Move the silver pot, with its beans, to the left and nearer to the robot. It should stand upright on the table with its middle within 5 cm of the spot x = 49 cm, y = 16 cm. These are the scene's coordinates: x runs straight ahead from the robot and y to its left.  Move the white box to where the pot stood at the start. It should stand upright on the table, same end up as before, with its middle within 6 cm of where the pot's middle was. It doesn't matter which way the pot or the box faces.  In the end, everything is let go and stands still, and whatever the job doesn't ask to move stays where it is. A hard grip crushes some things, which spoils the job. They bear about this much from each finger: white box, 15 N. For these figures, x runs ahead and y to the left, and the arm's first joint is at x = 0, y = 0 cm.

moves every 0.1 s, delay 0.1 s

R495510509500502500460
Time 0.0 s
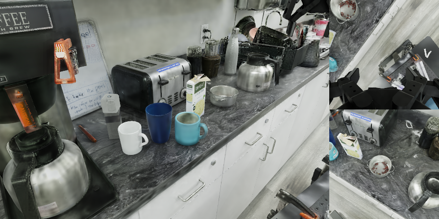C529 R598531400498600503599502485085

R491520519500504500460
R483537534499508500460
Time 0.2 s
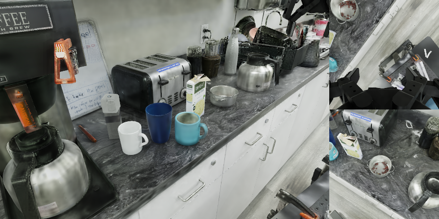C529 R598531401498600503599502484085

R478551545499511500490
R473562555498513500472
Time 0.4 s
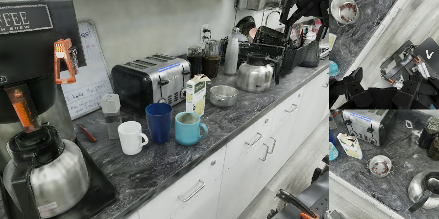C529 R596534405498600503598502482066

R470570560498515499486
R468574563498516499500
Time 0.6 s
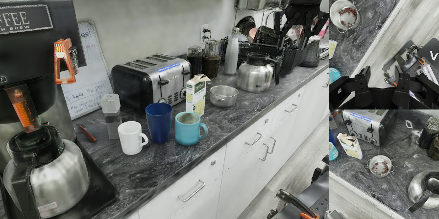C529 R593541411498600503597502476045

R466576565498516499500
R466578565498516499500
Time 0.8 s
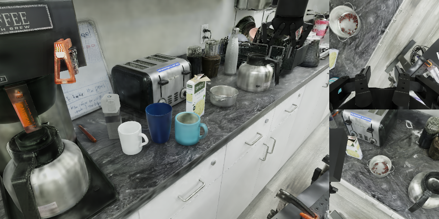C529 R589549419499600503595502470045

R466578565498516499500
R467577564498516500500
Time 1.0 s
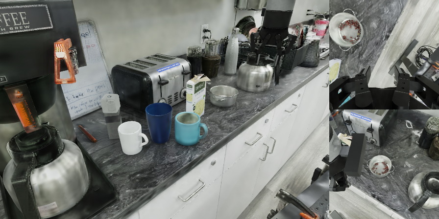C529 R585558427499600502593501464045

R467574563498515500500
R471565556498514500500
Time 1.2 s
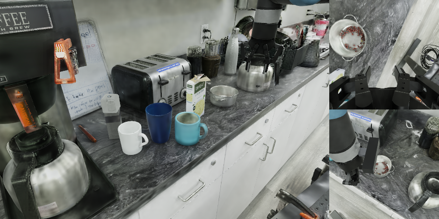C529 R581567435500600501590501457045

R475557549499512500500
R482541534499508500500
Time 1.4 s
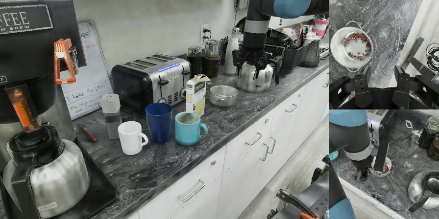C529 R577575442500600501588501452045

R488527521499505500500
R493515511
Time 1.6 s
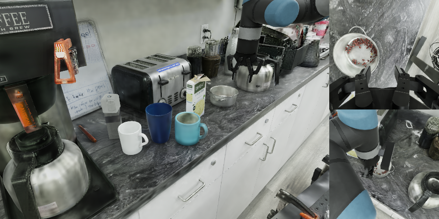C529 R574580447500600500586501448045

R496508505
R498505502
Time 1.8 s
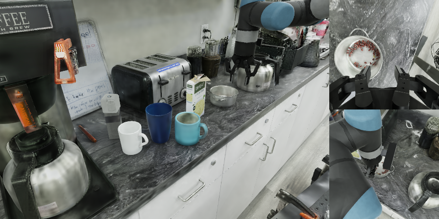C529 R574582449500600500585500447045

R499503500
R499502500
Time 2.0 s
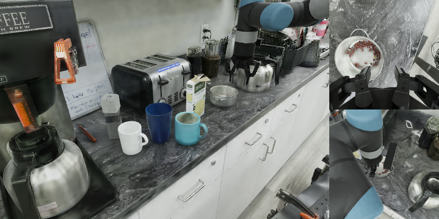C529 R573583449500600500585500447045

hold
hold
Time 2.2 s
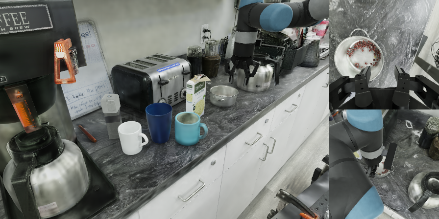C529 R573583449500600500585500447045

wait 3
R499511501
R498522503
R497541503
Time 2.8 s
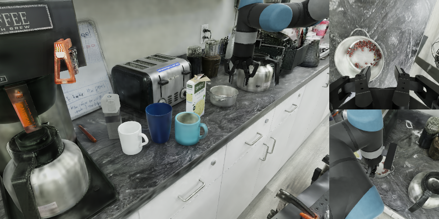C529 R573584449500600500585500447045

R498557503
R498559501
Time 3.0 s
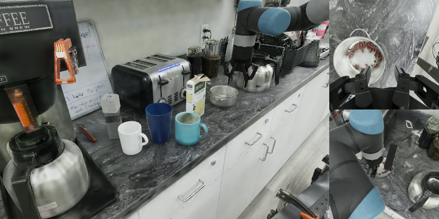C529 R572588450500600500585500447045

R499556500
R500541498500500499460
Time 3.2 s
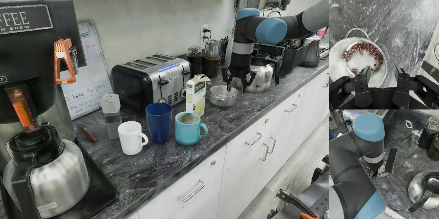C529 R572595450499600500585500447045

R500527498500500499460
R501515497500500499460
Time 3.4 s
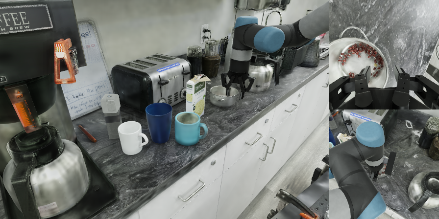C529 R572600451500600500585500447045

R501509498
R501505498499500500467
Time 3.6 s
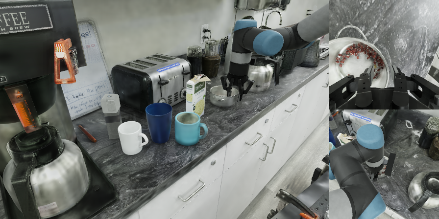C529 R572602451500600500585500447026

R501504498499500500481
R501503498499500500494
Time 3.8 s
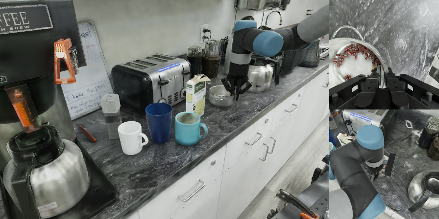C529 R572602451500600501585500447005

R501503498499500500495
R501494498499500500495
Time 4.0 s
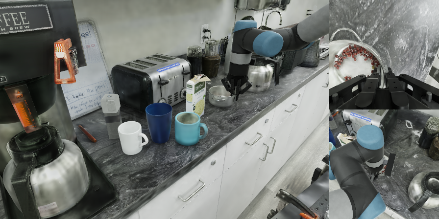C529 R572602451500600501585500447005

R501486498
R501479498
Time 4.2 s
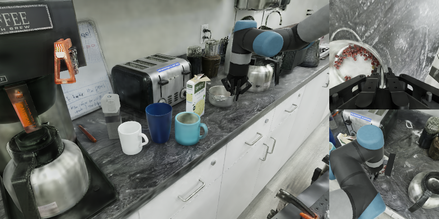C529 R572602450500600500585500447005

R501474499
R501478500
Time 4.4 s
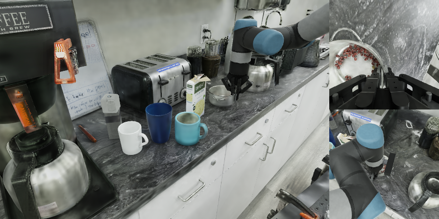C529 R572601450500600499585500447004

R501483501
R500488501
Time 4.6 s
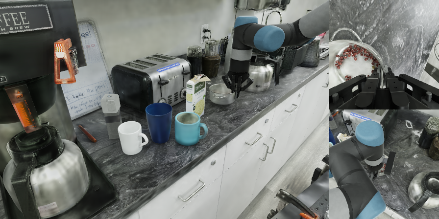C529 R572598450500600499585499447004

R500491502
R500493502
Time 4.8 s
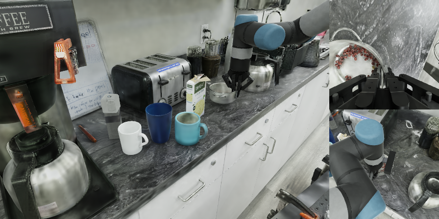C529 R572597449500600499585499447004

R500494502
R500496502
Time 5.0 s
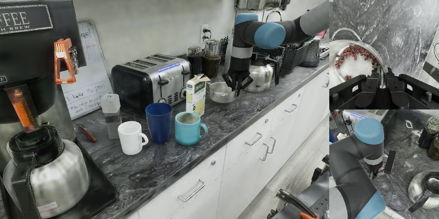C529 R572597450500600499585499447004

R500498501
hold
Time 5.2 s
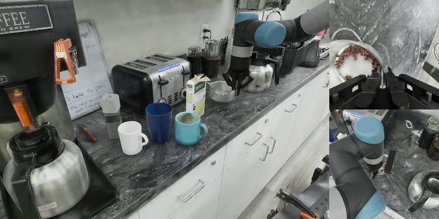C529 R572596450500600499585500447004

hold
hold
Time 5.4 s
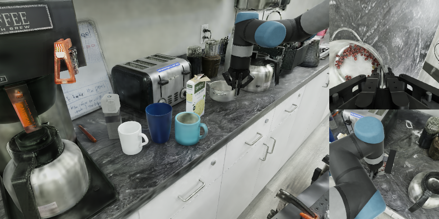C529 R572595450500600500585500447004

hold
R500501489
R499501478
R498501458
R497501441
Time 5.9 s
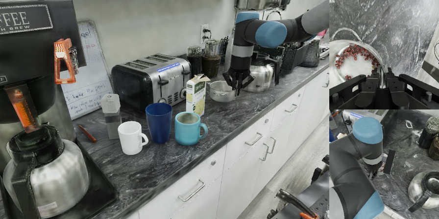C529 R572595448500600500585500447004

R495501424
R494501412
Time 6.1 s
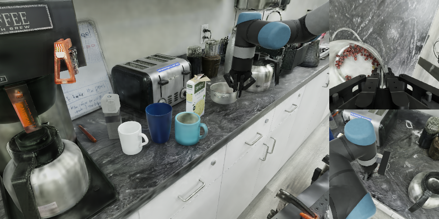C529 R572595442500600500585500447004

R485502406
R477502404
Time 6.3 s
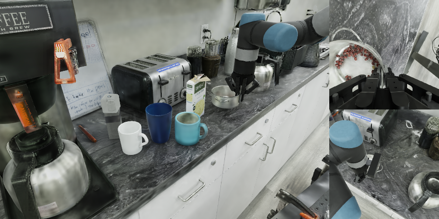C529 R571595432500600500585500447004

R465502415
R456502426
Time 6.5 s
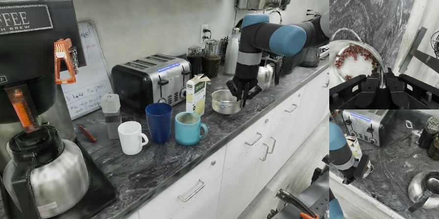C529 R569595421500600500585500447004

R458511445
R463519460
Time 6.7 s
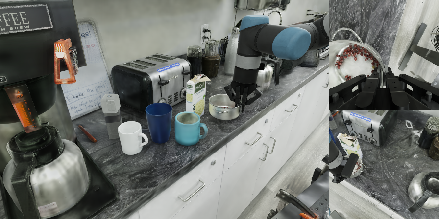C529 R564595412500600500585500447004

R474525475
R484528485
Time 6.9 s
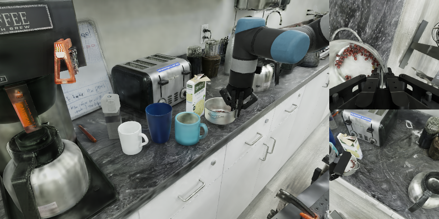C529 R559597406500600500585500447004

R492523491
R497517494
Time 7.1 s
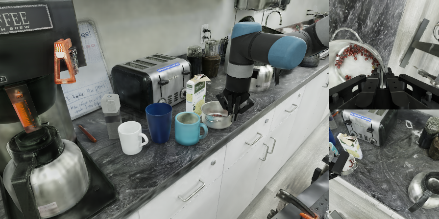C529 R557599405500600500585500447004

R499511496500500499532
R500508496500500499532
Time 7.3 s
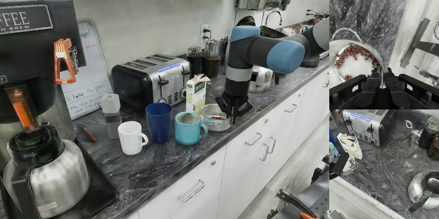C529 R556601404500600500585501447004

R500506497500500499532
R501504497499500500532
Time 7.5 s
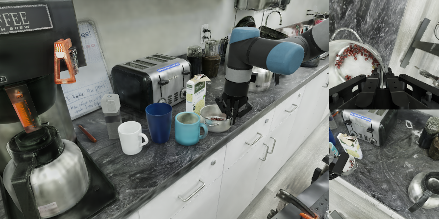C529 R556602404500600501585501447009

R501503498499500500523
R501501499499500500508
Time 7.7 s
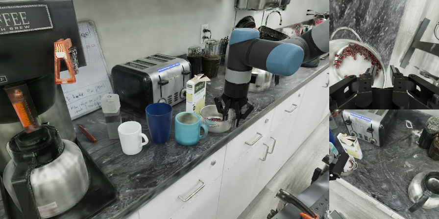C529 R556603403500600500585500447036

hold
hold
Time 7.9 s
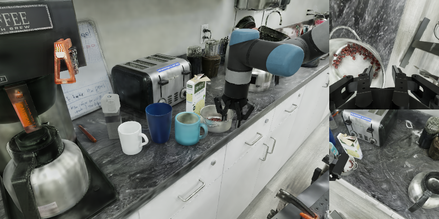C529 R556603403500600500585500447036

hold
hold
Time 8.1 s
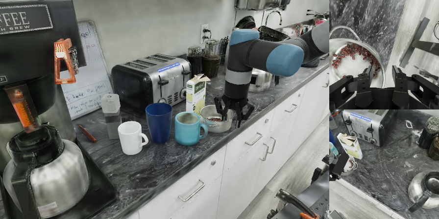C529 R557603403500600500585500447036

hold
hold
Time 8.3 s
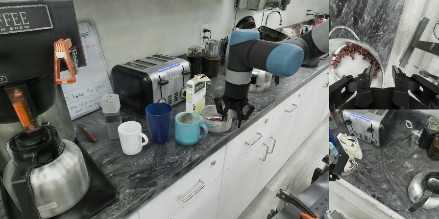C529 R557603403500600499585499447036

hold
R499488501
R499477501
R497457502501500500536
R495439503501501500536
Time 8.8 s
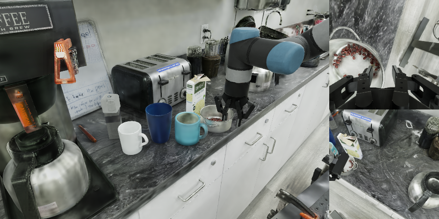C529 R557601403500600499585499447036

R487424508501502500536
R480413513501504500536
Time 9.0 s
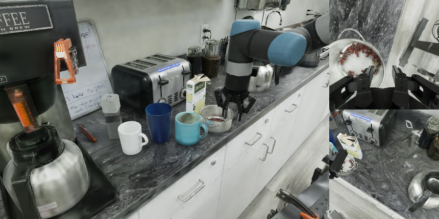C529 R556595404500600500585500447042

R472408518500505500524
R466405521500506500510
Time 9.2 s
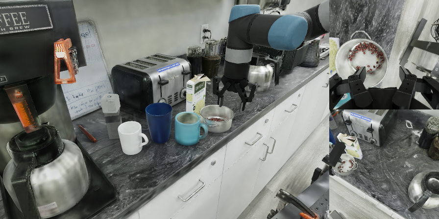C529 R554585405500600500584500446067

R456410527500506500500
R448417533500507500500
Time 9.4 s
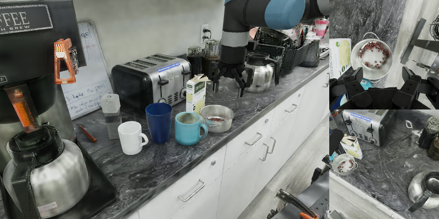C529 R550573408500600500583500444072

R439437538500506500500
R433455542500506500500
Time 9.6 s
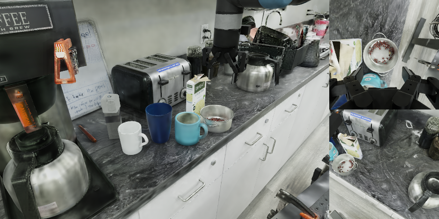C529 R544563412500600500581500442072

R438475539500505500500
R444490535500504500500
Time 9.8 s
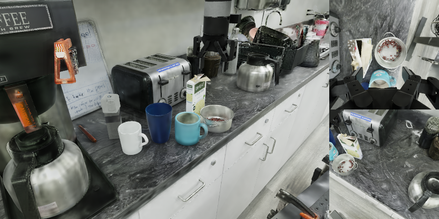C529 R536557417500600500580500439072

R460498524
R474501515
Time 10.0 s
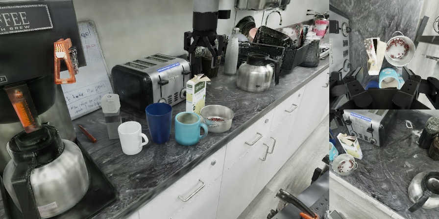C529 R529555421500600500578500438072

R485502508
R492502503
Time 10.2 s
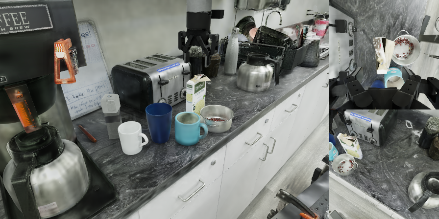C529 R526555423500600500578500437072

R496502501
R497501500
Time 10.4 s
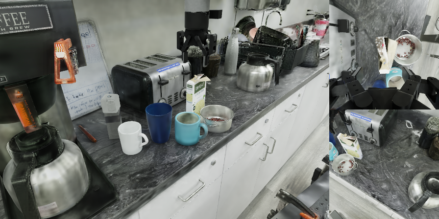C529 R525555424500600500578500437072

R498501500
hold
